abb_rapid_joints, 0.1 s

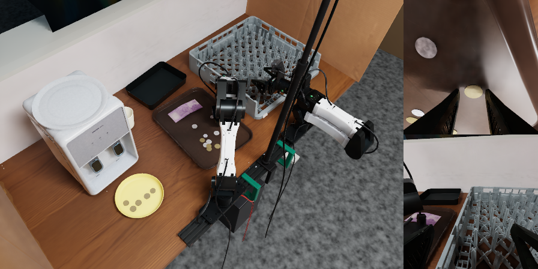R joints -1 1 1 -5 -8 1, 242 -233 188, 99 11 -8, 11 -99 -2, 93. L joints -48 122 82 -53 1 -9, 257 -33 18, -2 1 -100, -63 -78 0, 32. Camera -302 672 1134, 42 -42 -80, -70 -71 1
T_ROB_R: MoveAbsJ [-0.8,1.0,0.9,-4.6,-7.9,1.0], vmax, fine, tool0;
T_ROB_R: g_MoveTo 93.4;
T_ROB_L: MoveAbsJ [-48.5,121.8,82.5,-53.0,1.2,-9.1], vmax, fine, tool0;
T_ROB_L: g_MoveTo 32.0;

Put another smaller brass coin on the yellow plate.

T_ROB_L: MoveAbsJ [-48.4,123.4,82.7,-53.1,0.8,-9.1], vmax, fine, tool0;
T_ROB_L: g_MoveTo 26.9;
